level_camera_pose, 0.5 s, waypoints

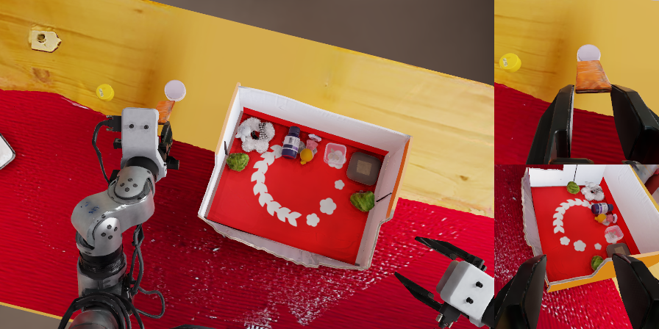R 219 659 20, -67 54 51, 53 -15 84, 48. L -145 758 234, 7 59 80, 100 0 -9, 27. Camera 857, 0 98 22, 100 0 0
R555665255433554551553485584048 L464690309507559580600500491027

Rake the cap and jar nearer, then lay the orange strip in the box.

L469682306521547586597497478000
